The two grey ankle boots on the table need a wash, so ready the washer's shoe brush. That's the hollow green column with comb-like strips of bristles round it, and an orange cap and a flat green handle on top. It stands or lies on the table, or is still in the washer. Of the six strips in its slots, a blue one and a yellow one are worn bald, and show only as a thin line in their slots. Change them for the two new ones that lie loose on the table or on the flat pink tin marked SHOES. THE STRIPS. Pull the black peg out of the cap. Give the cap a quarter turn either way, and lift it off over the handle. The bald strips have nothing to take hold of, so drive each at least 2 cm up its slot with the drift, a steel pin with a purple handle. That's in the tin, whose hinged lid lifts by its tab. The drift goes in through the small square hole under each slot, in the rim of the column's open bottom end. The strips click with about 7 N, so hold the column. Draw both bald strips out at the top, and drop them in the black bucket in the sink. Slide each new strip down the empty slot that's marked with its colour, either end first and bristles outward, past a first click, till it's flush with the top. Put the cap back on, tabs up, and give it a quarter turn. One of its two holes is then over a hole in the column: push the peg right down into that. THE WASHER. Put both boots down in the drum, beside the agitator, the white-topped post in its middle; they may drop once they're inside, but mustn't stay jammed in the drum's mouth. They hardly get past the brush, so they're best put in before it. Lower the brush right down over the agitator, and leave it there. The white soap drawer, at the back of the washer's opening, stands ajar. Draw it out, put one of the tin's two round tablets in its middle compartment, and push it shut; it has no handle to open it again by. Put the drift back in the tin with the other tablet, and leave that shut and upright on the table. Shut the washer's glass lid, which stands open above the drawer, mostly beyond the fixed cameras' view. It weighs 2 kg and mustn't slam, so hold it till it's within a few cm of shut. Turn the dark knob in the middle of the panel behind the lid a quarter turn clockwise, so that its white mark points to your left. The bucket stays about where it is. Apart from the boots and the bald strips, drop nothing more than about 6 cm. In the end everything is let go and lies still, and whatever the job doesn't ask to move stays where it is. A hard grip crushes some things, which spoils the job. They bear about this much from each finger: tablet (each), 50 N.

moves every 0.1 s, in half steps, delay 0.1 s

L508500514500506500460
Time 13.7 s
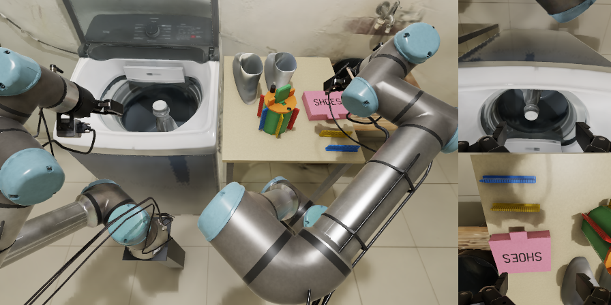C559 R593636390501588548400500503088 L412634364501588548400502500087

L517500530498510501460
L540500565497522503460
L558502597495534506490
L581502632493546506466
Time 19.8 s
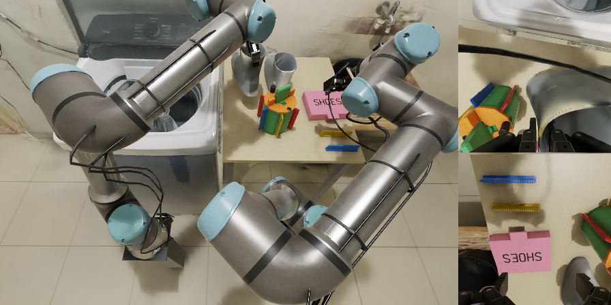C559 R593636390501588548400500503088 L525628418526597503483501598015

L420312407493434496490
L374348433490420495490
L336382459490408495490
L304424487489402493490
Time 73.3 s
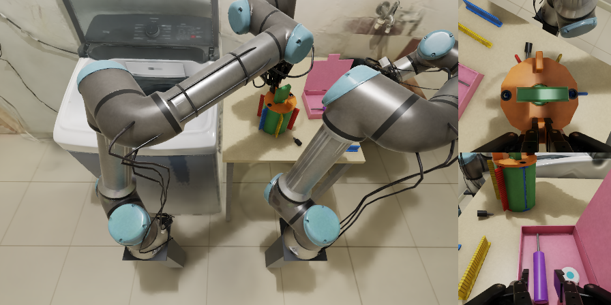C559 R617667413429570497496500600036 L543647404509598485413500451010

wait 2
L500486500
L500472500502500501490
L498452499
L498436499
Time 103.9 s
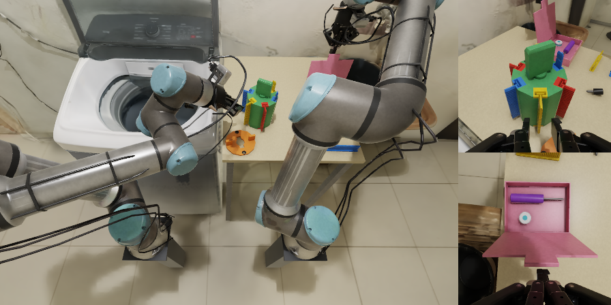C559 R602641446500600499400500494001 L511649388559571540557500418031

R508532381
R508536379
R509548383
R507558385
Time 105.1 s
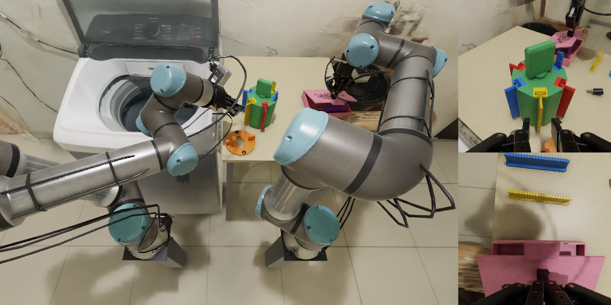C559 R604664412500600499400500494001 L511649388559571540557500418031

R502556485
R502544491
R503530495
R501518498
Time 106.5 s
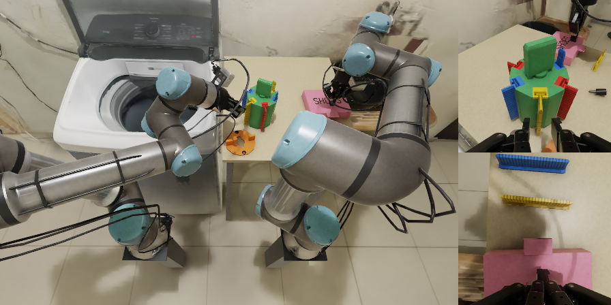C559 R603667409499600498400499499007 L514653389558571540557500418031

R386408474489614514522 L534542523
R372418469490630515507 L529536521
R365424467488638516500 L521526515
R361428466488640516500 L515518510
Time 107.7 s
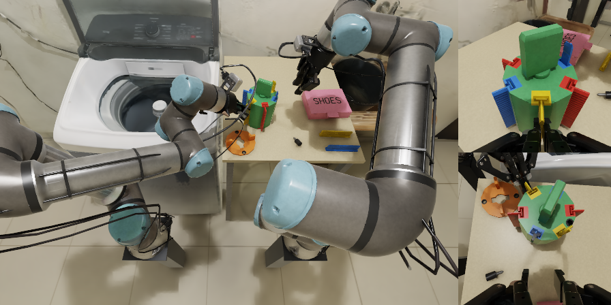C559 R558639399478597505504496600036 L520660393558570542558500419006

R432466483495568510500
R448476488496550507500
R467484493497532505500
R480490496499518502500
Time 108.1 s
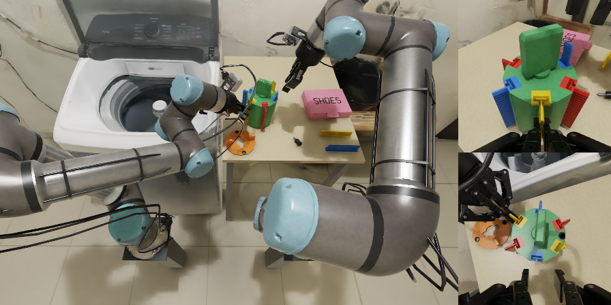C559 R549635396477597510536499593036 L520660393558570542558500419006

R489494497498510501500
R494496500
R498498499
hold
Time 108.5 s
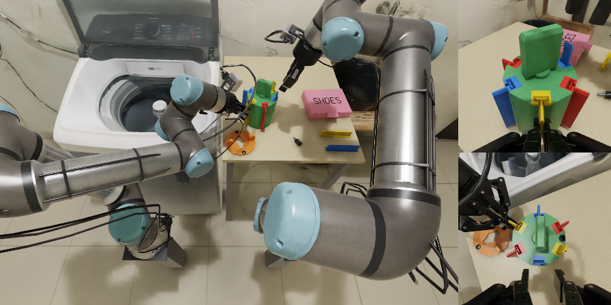C559 R548634396477597510541500591036 L520660393558570542558500419006

hold
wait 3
R497516503
R493530504
R487548506
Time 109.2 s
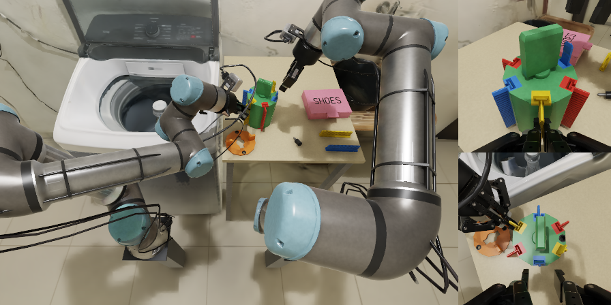C559 R547634396477597510542500591036 L520660393558570542558500419006

R483562507
R483566507
R483568507
R485560505
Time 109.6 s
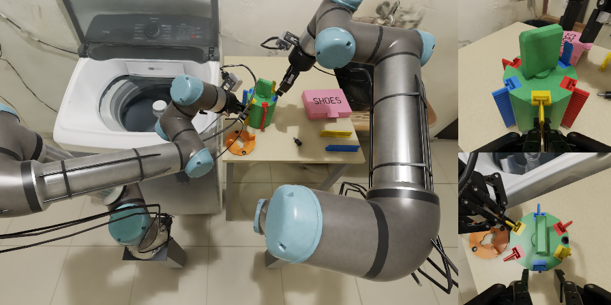C559 R546641397477597510542501591036 L520660393558570542558500419006

R487552504
R490538503
R494526502
R496516501502500501464
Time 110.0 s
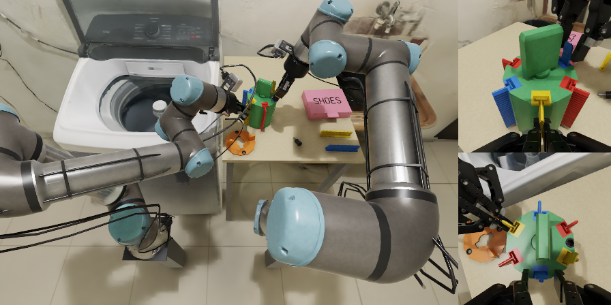C559 R544647397477597510542501591036 L520660393558570542558500419006

R498510501502500501464
R500506500500500500464
hold
R500502500500500500478
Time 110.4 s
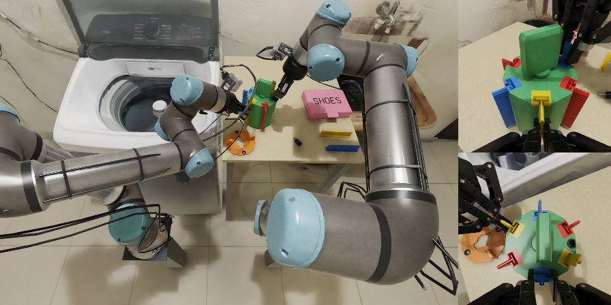C559 R544648398476597511542500591019 L520660393558570542558500419006

R500502500500500500484
R500500500500500500484
R500500500500500500484
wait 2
R500482500
R500466500
R500442500
R500422500
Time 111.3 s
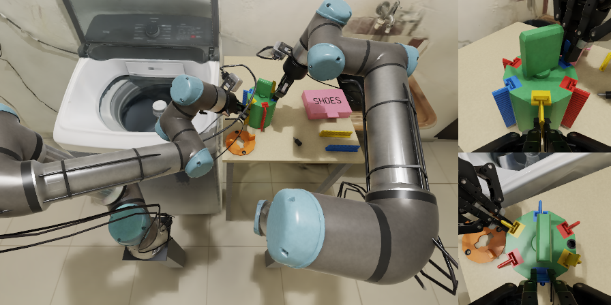C559 R544647397476597510542500591016 L520660393558570542558500419006

R500408500
R500400500
R500396500
R500394500
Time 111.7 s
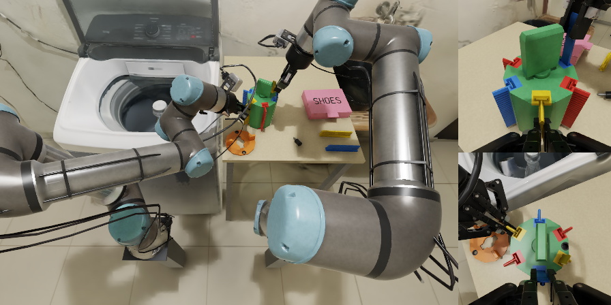C559 R544637397476597510542500591016 L520660393558570542558500419006

R515396510501496498490
R531398520501494496490
R575440549502482491490
R615478572502474487490
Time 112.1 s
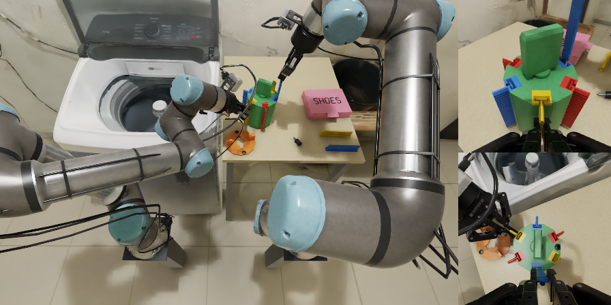C559 R545625399477597510540500592016 L520660393558570542558500419006

R649516593503464482490
R669540606503460480490
R680552613502456479490
R685558618502456479490
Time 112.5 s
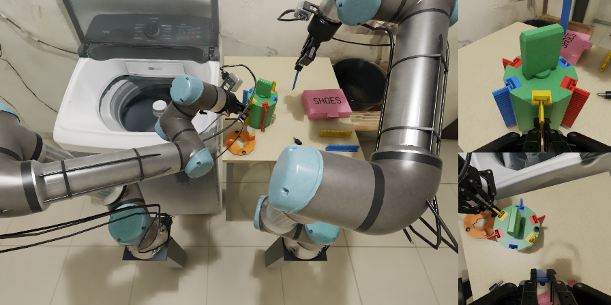C559 R558624407481598509530497595016 L520660393558570542558500419006

R688562619504454478490
R690564621504454478490
R690568621504454478490
R690570621504456478490
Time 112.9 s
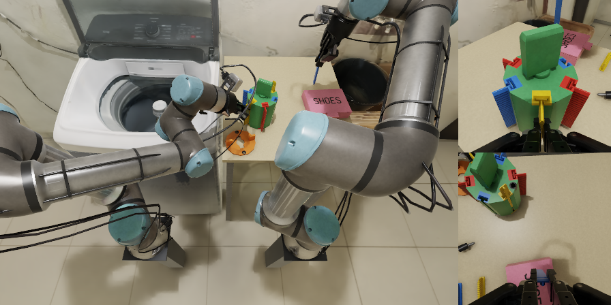C559 R583632423490599507509494599016 L520660393558570542558500419006

R688576619504456478490
R687582617503456476490
R685588616504456478490
R682592615502456479490
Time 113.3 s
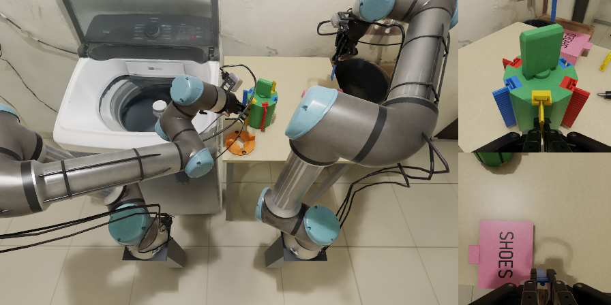C559 R606641437498600508489492599016 L520660393558570542558500419006

R680598615502458479490
R678602614502458479490
R675606613502458479490
R675608613504458478490
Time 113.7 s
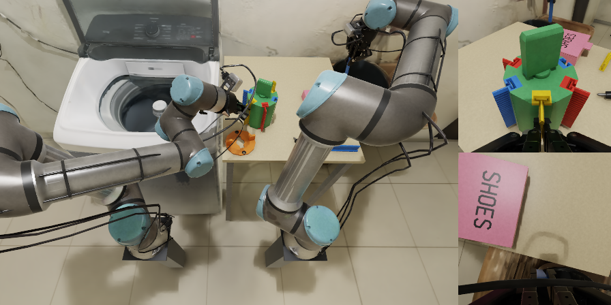C559 R628653451505599509471493595016 L520660393558570542558500419006

R675610613504458478490
R675610611504458478490
R670608608503460480490
R665606605503460480490
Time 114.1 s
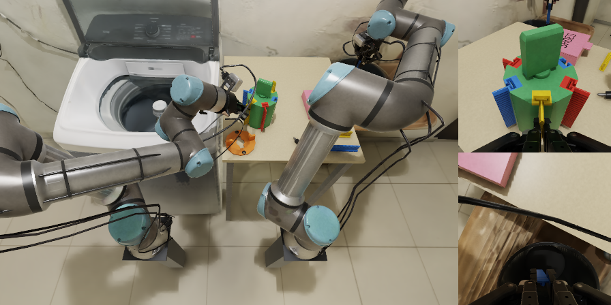C559 R649666465512599512454495589016 L520660393558570542558500419006

R644594593501466483490
R626582581502470485490
R595562561501478489490
R572546545502484491490
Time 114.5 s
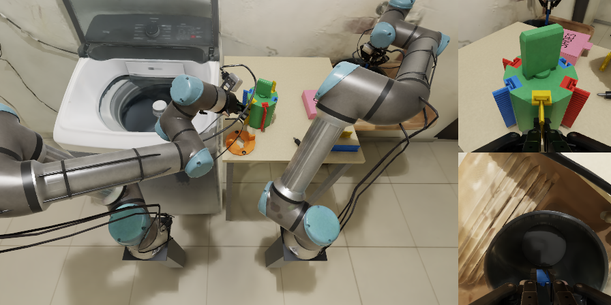C559 R666678476517597515441498581016 L520660393558570542558500419006

R546530530500490494490
R529518519501494496490
R516510512501496498524
R510504505501498498524
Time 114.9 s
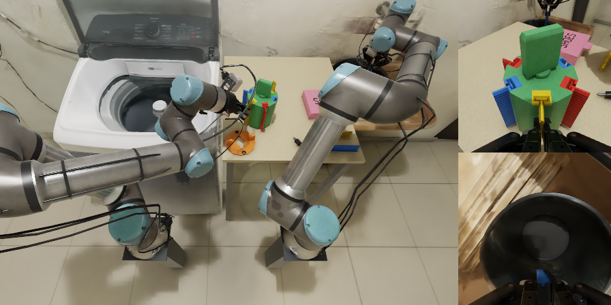C559 R673682480519597516437500578016 L520660393558570542558500419006

R506502505500498500524
R503500503500498500524
R502502501500500500515
hold
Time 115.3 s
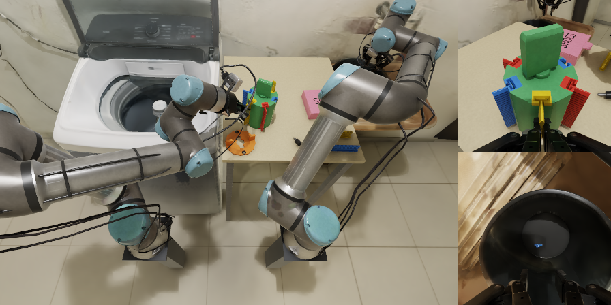C559 R674682481520597516436500577040 L520660393558570542558500419006

hold
hold
hold
hold
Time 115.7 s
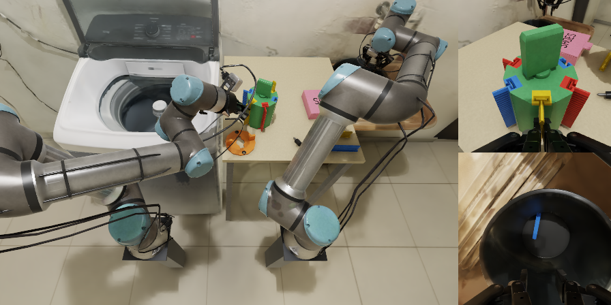C559 R674682481520597516436500577040 L520660393558570542558500419006

hold
hold
R489496484496492499490
R479490471491484497490
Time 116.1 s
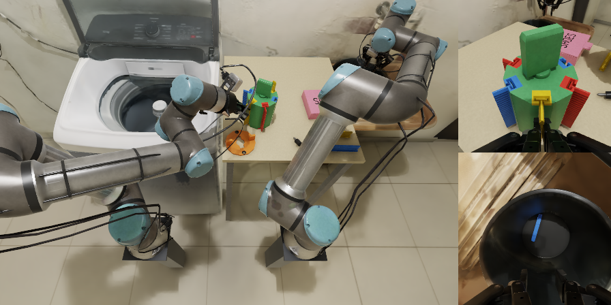C559 R674683481520597516437500577040 L520660393558570542558500419006

R456478436479466494490
R436466404470450490490
R411456370458430485500
R394448342451416483500
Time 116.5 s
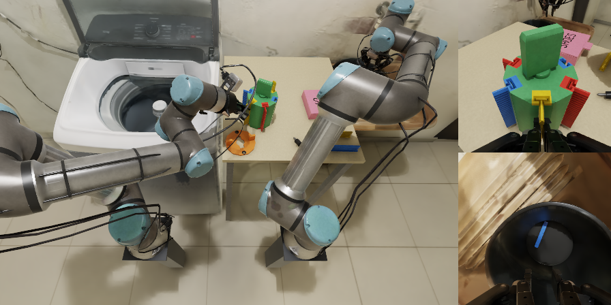C559 R670681474520597512428507569030 L520660393558570542558500419006

R383442324444408481500
R377440311442402480500
R373440306439400478500
R373442304437398479500
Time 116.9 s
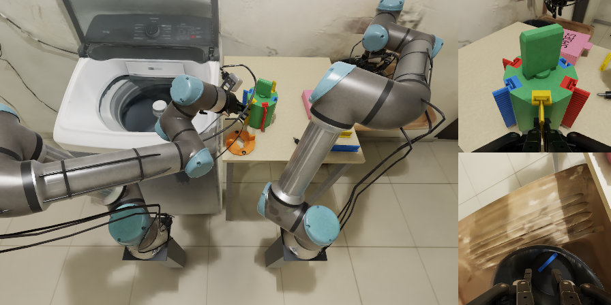C559 R657675455526597499410525535030 L520660393558570542558500419006

R370450303437396479500
R370454301437396477500
R369464299437394477500
R369470299437394477500
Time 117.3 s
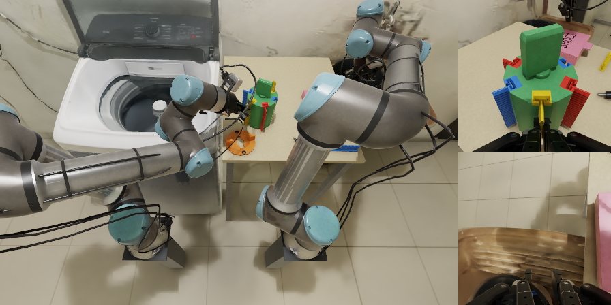C559 R641668431538592488408536487030 L520660393558570542558500419006

R372480300435394478500
R372486300435394478500
R372494300435394478500
R372500300435394478500
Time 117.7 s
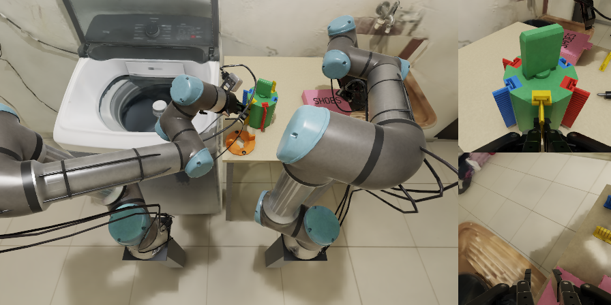C559 R625665407552584484428534439030 L520660393558570542558500419006

R373502306437398477500
R377506311439400478500
R392506334446412481500
R406506353453422483500
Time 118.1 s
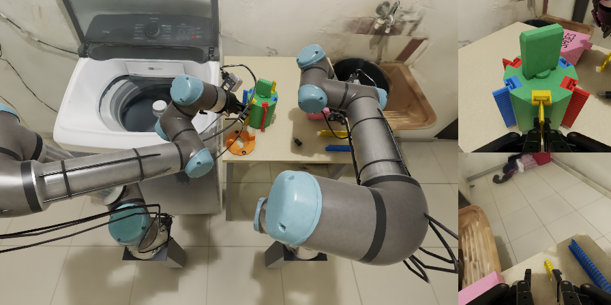C559 R609665383566575489464518409030 L520660393558570542558500419006

R429504388462440486500
R445504414472454490500
R465502446481470493500
R480500466489482497500
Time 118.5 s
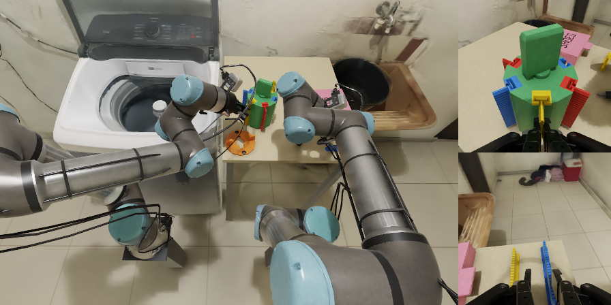C559 R600666368572569496491504400030 L520660393558570542558500419006

R489500483493490498500
R495498491498494499500
R499498496
hold
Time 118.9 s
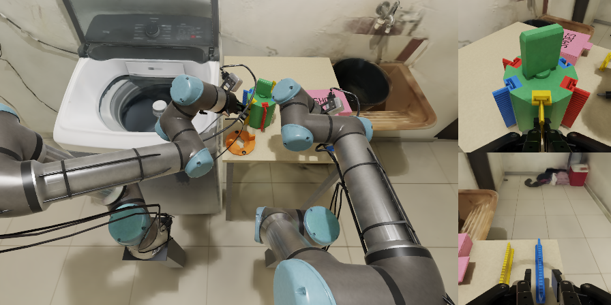C559 R598666365573568498497500400030 L520660393558570542558500419006

hold
hold
hold
hold
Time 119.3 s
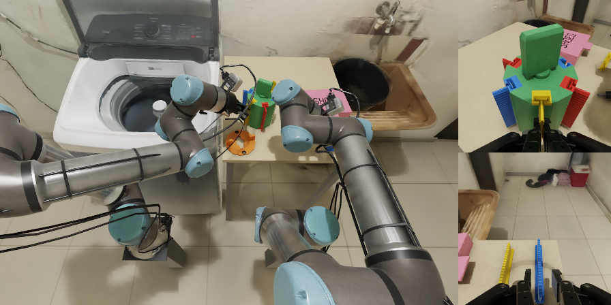C559 R598666365573568499498500400030 L520660393558570542558500419006

hold
R513514500
R525526499
R537536497
R545544497
R545544497
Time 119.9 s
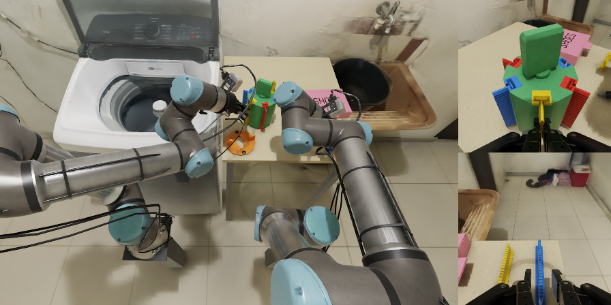C559 R600668365573568499498500400030 L520660393558570542558500419006

R545542497
R543540498
R541538498
R537534497
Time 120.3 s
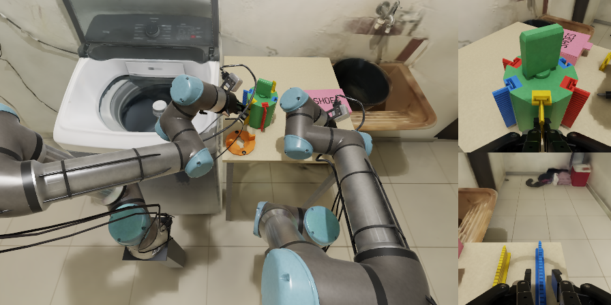C559 R606673365573568499498500400030 L520660393558570542558500419006

R533532499
R525524499
R516518499
R510512499500502500470
